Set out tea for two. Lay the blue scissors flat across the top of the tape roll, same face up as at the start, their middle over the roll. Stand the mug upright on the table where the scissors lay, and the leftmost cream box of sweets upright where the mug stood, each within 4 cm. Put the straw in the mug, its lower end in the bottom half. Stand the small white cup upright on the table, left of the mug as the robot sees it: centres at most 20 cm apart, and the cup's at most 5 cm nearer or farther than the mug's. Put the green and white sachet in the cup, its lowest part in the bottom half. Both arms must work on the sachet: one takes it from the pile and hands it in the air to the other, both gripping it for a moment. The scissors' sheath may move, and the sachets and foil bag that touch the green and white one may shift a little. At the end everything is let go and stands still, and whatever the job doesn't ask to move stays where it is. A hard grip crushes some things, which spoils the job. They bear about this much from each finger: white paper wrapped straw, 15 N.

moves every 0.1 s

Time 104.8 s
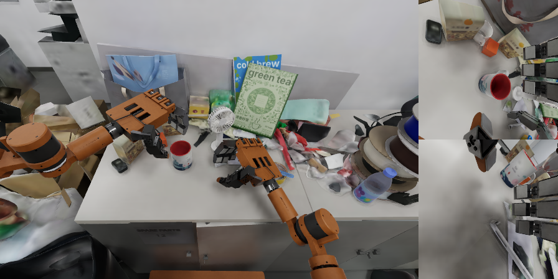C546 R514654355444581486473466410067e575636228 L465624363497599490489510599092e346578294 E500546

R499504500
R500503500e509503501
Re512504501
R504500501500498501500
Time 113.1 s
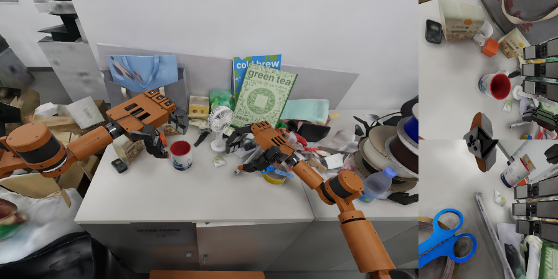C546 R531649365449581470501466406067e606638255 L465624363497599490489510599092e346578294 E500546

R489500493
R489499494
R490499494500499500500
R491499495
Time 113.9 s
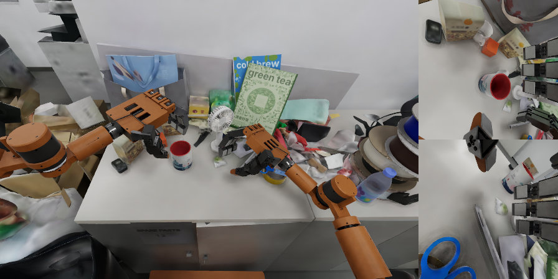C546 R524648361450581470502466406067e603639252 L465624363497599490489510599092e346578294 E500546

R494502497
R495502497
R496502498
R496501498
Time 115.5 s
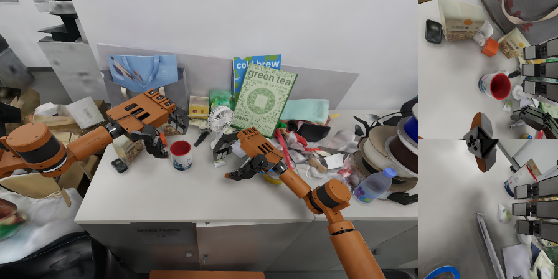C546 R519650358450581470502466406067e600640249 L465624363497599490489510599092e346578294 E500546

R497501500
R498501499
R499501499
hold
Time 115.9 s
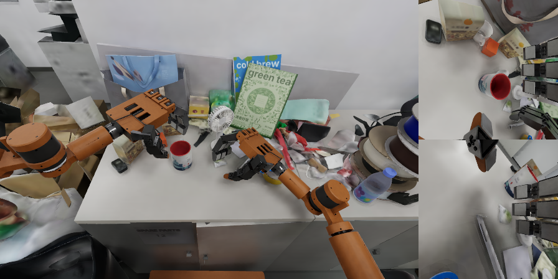C546 R518650358450581470502466406067e600640249 L465624363497599490489510599092e346578294 E500546

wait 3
R495502497
R490503494
R488503493
R492502495
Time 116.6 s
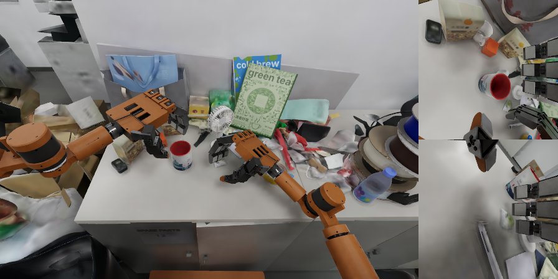C546 R514651355450581470502466406067e597640247 L465624363497599490489510599092e346578294 E500546

R492503495
R491506494
R493504495
R497503497
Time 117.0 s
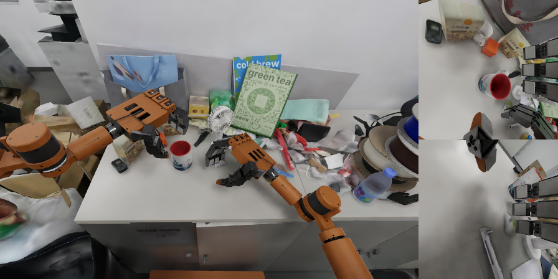C546 R511653353450581470501466406067e595640246 L465624363497599490489510599092e346578294 E500546

R499504499
R498504499
R499503499
R498501497
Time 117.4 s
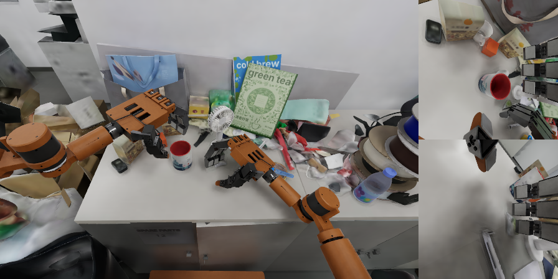C546 R511655353450581470502466406067e595640245 L465624363497599490489510599092e346578294 E500546

R497501496
R494501494
R493500492
R492500490500501500500
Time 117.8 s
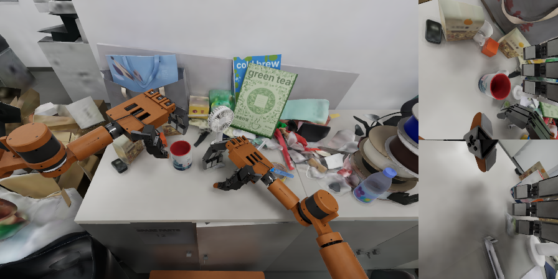C546 R509655351450581470501466406067e593640243 L465624363497599490489510599092e346578294 E500546

R491500489
R493500492
R493501492499501500500
R492500491
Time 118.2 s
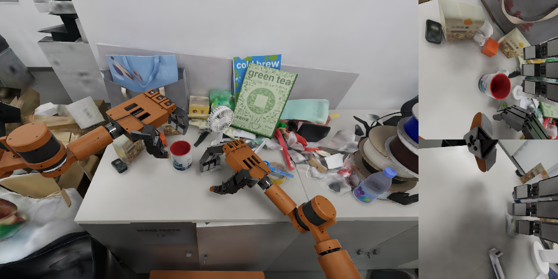C546 R505655347449581471500466406067e591640238 L465624363497599490489510599092e346578294 E500546

R492500491500501500500
R492500491
R491500489500501500500
R492501490
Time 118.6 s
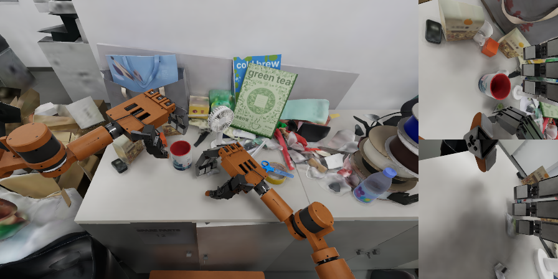C546 R502655343449581472499466406067e588640234 L465624363497599490489510599092e346578294 E500546

R492500491500501500500
R491500490
R492500490499501500500
R492500490499502500500
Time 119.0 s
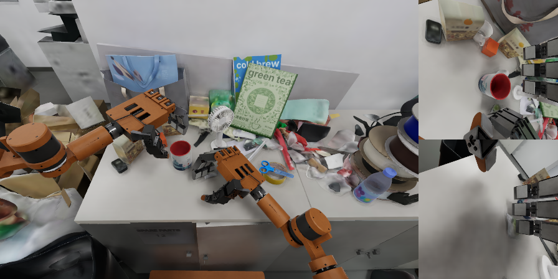C546 R498655339449581472497466406067e586639230 L465624363497599490489510599092e346578294 E500546

R491500490
R491500490
R492501490500501500500
R491500490
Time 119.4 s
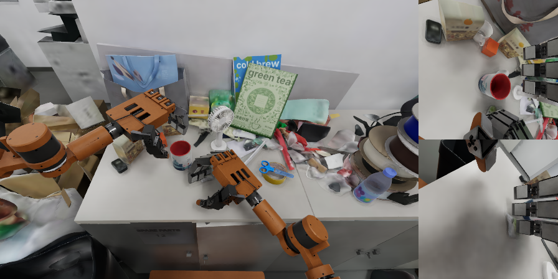C546 R495655335449582473495466406067e583638225 L465624363497599490489510599092e346578294 E500546

R493500492
R494500493500501501500
R494500492
R494500492e503500495
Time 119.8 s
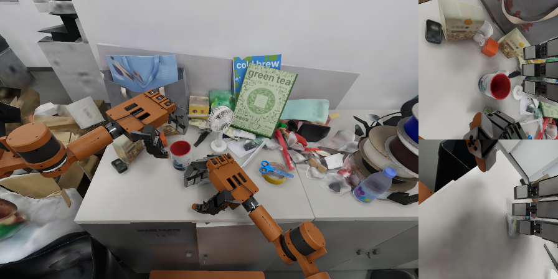C546 R492655331448581474495466406067e580637222 L465624363497599490489510599092e346578294 E500546

R494500494e505501497
R497494497
R500490499
R501487503500503497500
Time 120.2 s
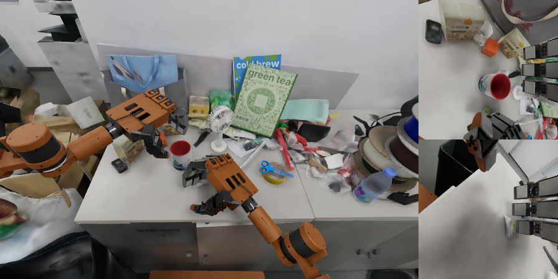C546 R491652330448581473494465406067e582638221 L465624363497599490489510599092e346578294 E500546

R501484507501505495500
R502491511502507493500
R503499514503508491500e511504510
R503500512502507491500e492499500
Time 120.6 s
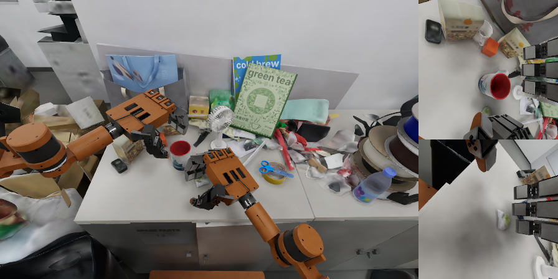C546 R491649335454586480481469407067e583638222 L465624363497599489489510599092e346578294 E500546

R503500512502507491500
R504503515503509488500e462486487
R502501513502508491500
R502501513502508491500
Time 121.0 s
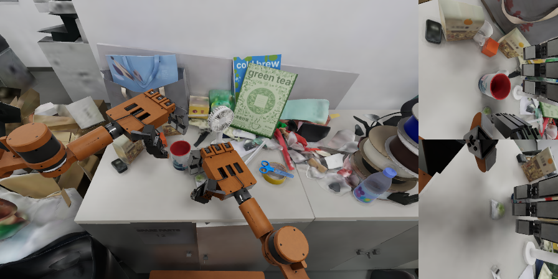C546 R493649340465593488466476409067e570634218 L465624363497599490489510599092e346578294 E500546

R501501513502508491500
R501500512502508492500
R501500506501505496500
R501500506501504496495
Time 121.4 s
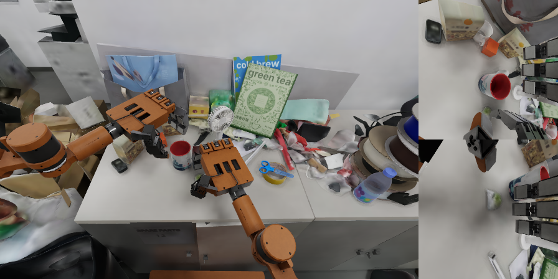C546 R494650345473596493455482413064e562630217 L465624363497599490489510599092e346578294 E500546

R501501509501505494495
R501500509501506494500
R501500508502505494500
R500500505501503496500
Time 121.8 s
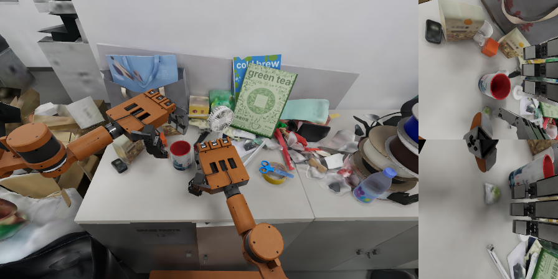C546 R495651348482598496447487416061e558628218 L465624363497599490489510599092e346578294 E500546

R500500505501503497500
R500500506501504496500
R501500506501504496500
R499500505500503498500
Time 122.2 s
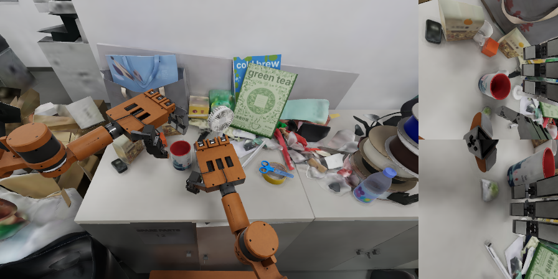C546 R495651350487599499442492419061e558628220 L465624363497599490489510599092e346578294 E500546

R500500505500503497500
R500500504500502498500
R500500504501502498500
R501500504501502498500
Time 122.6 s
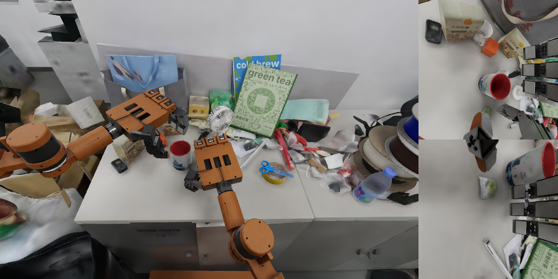C546 R495651352491600500439494421061e559629223 L465624363497599490489510599092e346578294 E500546

R500499502
R500500502500501499500e509507509
R500502502500501498500e513509512
R499502501500501500500
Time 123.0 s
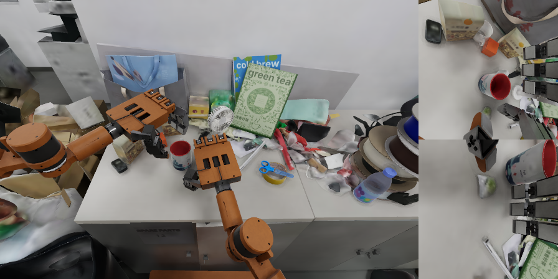C546 R495651353493600500438496422061e561631226 L465624363497599490489510599092e346578294 E500546

R501502502500501499500
R501502502500501498500
R500502502e511507513
R500501502501501499500e515509516
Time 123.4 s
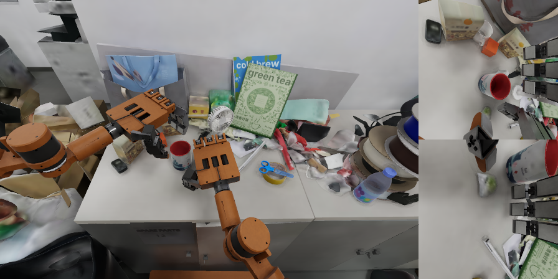C546 R495652353495600501437497423061e563633229 L465624363497599490489510599092e346578294 E500546

R501502502
R501502502500502499500
R500501502
R500501502500501499500e511505514
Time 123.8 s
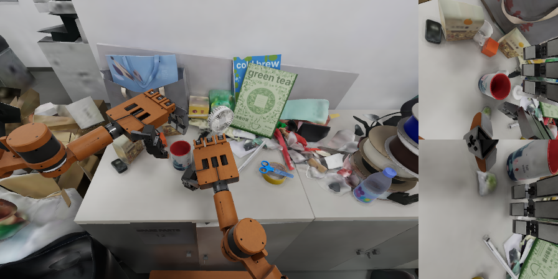C546 R495653354496600501435498424061e565634232 L465624363497599490489510599092e346578294 E500546

R500502501501501498500e514507517
hold
hold
hold
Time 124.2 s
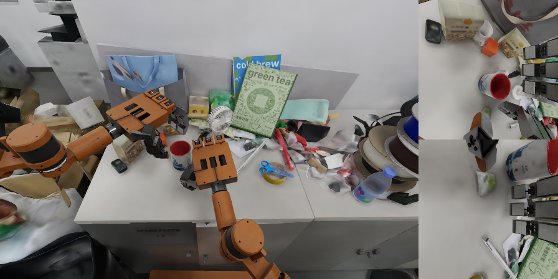C546 R495653354497600502435500424061e568635236 L465624363497599490489510599092e346578294 E500546

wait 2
R500503501500499500500
R500507502500497500500
R501508502500497500500
R501507502500498500500e515505513
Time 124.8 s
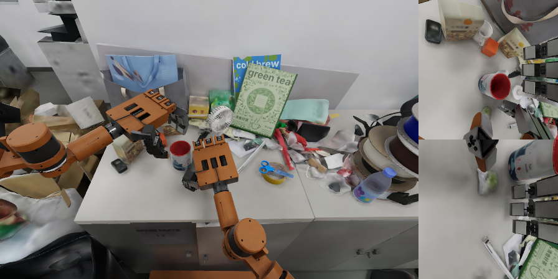C546 R495656355497600502437500422061e571636237 L465624363497599490489510599092e346578294 E500546

R500506502500498500500e516505514
R500503500
R501503500
R500505501500499500500
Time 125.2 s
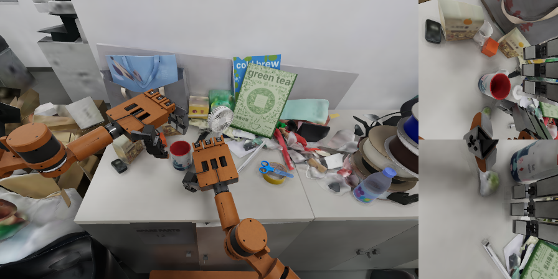C546 R495657355496600502439499421061e575638240 L465624363497599490489510599092e346578294 E500546

R500505501e510502510
R501504501500499500500e511503511
R500504501
R500503501
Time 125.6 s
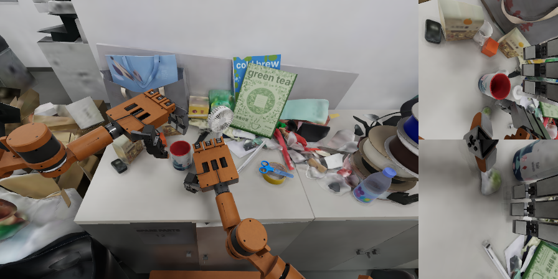C546 R495659356496600502440499420061e578638244 L465624363497599490489510599092e346578294 E500546

R500502500500499499500
R500502500e507501507
R500502500e508501509
R501502500
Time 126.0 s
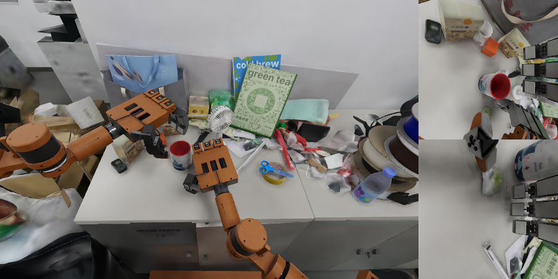C546 R495660356497600502440500420061e579639245 L465624363497599490489510599092e346578294 E500546

R501503500
R500502500
R500502500
R500502500e505500507
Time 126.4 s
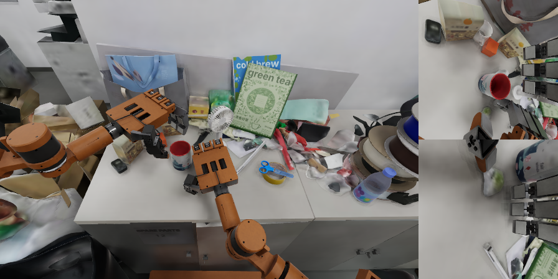C546 R495661355497600502440500420061e580639246 L465624363497599490489510599092e346578294 E500546

R501502500e506500509
R501502501
R500502501
R500502500
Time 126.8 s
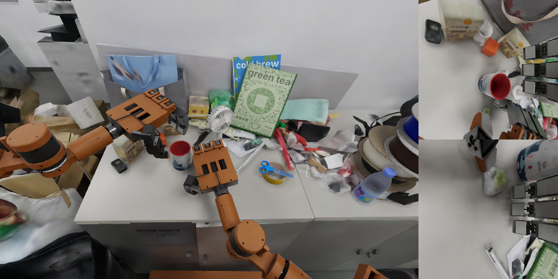C546 R495662355497600502440499420061e581639248 L465624363497599490489510599092e346578294 E500546

R500502500
hold
hold
Re504500505
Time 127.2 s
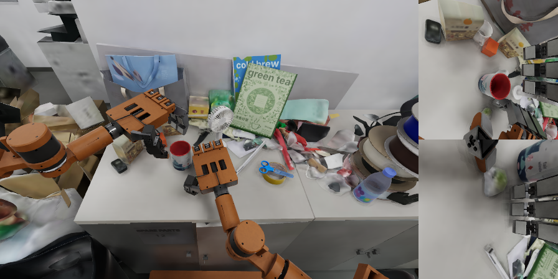C546 R494662355497600502441499420061e581639248 L465624363497599490489510599092e346578294 E500546

Re504500505
hold
hold
hold
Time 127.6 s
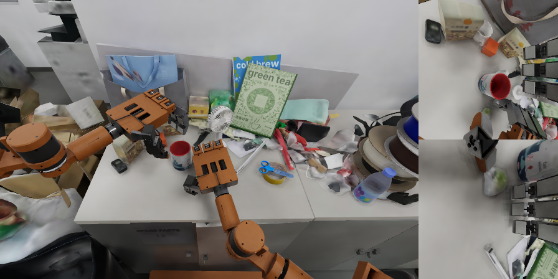C546 R495662356497600502441499420061e582639249 L465624363497599490489510599092e346578294 E500546

R500502500500500500491
R500503499500500500491
R500502500500500500494
R500502500500500500491
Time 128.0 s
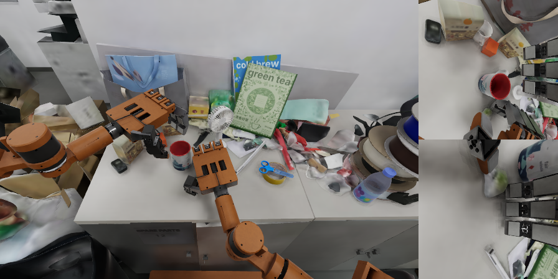C546 R494663356497600502441499420044e582639250 L465624363497599490489510599092e346578294 E500546

R500502500500500500492
R500502500500500500491
R500501500500500500494
R500500500500500500491
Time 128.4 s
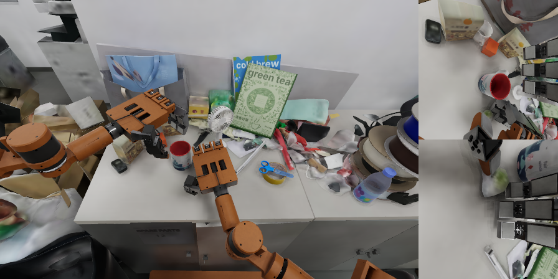C546 R494663356496600502441500420027e582639250 L465624363497599490489510599092e346578294 E500546

R501499500500500500494
R501497500500500500491
R500495500500500500494
R499493500500500500491
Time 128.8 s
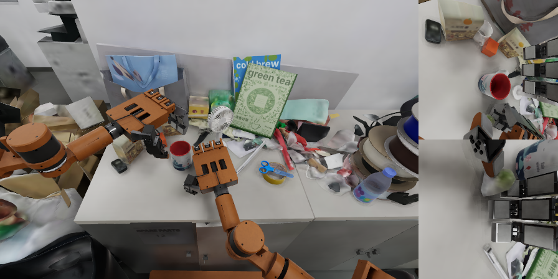C546 R495661356497600502440500420011e583639250 L465624363497599490489510599092e346578294 E500546

R500494500
R500495500e503500506
R500493500e504500506
R500491500
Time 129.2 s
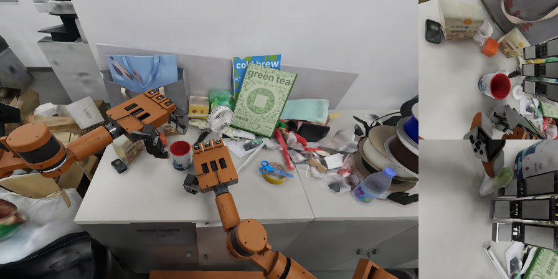C546 R495660355497600502441500420011e583639251 L465624363497599490489510599092e346578294 E500546

R499486500
R499480500
R499472500
R499467500
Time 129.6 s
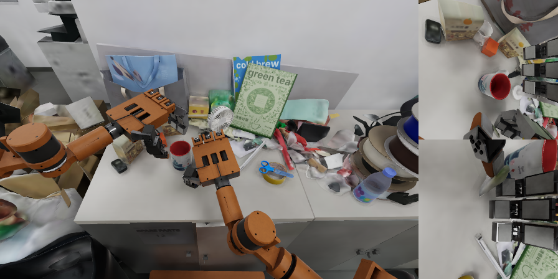C546 R495650356498600503440501420011e582638251 L465624363497599490489510599092e346578294 E500546

R499460499
R498455499
R498472499e497497511
R498493499e502499508
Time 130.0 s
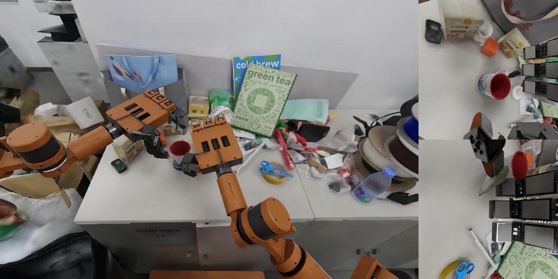C546 R495636356497600503440500420011e579637253 L465624363497599490489510599092e346578294 E500546

hold
hold
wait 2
R500501499499500501500e500500499
R499502497496500504500e499500496
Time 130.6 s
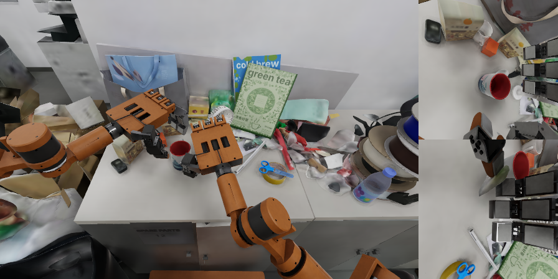C546 R495636355496600501440498420011e579637253 L465624363497599490489510599092e346578294 E500546

R497503494493499508500e497501491
R495504491490498512500e497501486
R495503488488499516500e496501483
R497499487486499520500e496501480
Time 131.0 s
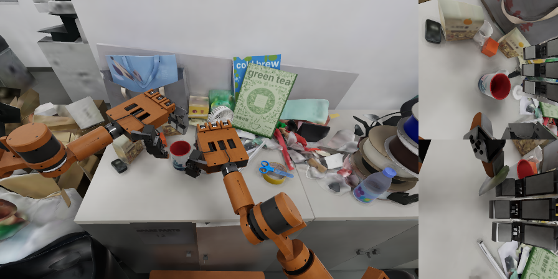C546 R493637352476596486444475421011e578638247 L465624363497599490489510599092e346578294 E500546

R499494489486499522500e495500477
R502489490486501525500e494499475
R510483493487502528500e495499473
R518478498489504529500e496498472
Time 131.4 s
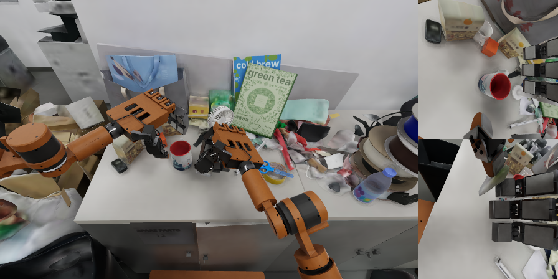C546 R497632349443576470460442429011e576638237 L465624363497599490489510599092e346578294 E500546

R529474503490506529500e495496472
R539472506492508529500e495495472
R548471508495510528500e497495472
R558473508497512526500e497494473
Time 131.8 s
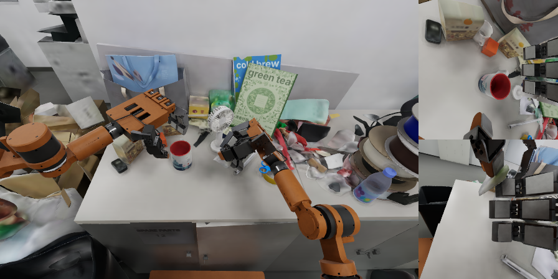C546 R515620351414543473480423439011e574636225 L465624363497599490489510599092e346578294 E500546

R564476507498513524500e497493474
R568479506499513521500e498493477
R568482504501513518500e499494480
R566484500501513516500e499494481
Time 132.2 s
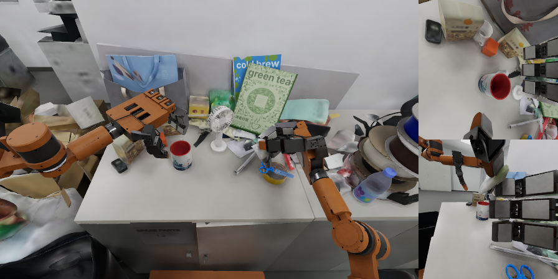C546 R543611353402515491492419442011e573633216 L465624363497599490489510599092e346578294 E500546

R560488498501512513500e499494484
R549491497501510509500e499495487
R537494496501507506500e500496491
R521497498501504503500e500498495
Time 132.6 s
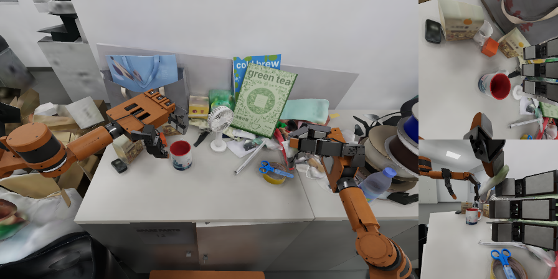C546 R562608352400504504494419441011e573631211 L465624363497599490490510599092e346578294 E500546

R508498499e500499498
R502499500
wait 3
L500500501e500500500
L502499504e502501501
